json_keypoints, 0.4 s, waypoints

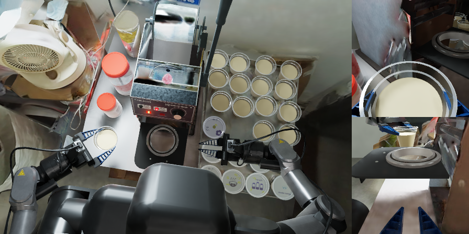R 255 -102 148, -3 98 -19, 100 3 0, 18. L 223 259 197, 67 -69 -26, -72 -69 -1, 80. Camera 132 -17 1128, 23 3 -97, 15 -99 0
{"right": {"points": [259.0, -219.5, 170.4, 236.5, -102.3, 147.8, 274.2, -101.1, 147.8]}, "left": {"points": [142.6, 342.7, 228.6, 187.0, 224.7, 196.9, 259.2, 294.2, 197.6]}}

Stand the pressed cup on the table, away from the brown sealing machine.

{"right": {"points": [298.6, -270.8, 247.5, 232.4, -183.9, 178.4, 326.5, -163.0, 181.7]}, "left": {"points": [132.4, 371.0, 127.6, 183.0, 257.5, 97.0, 246.0, 320.5, 96.9]}}
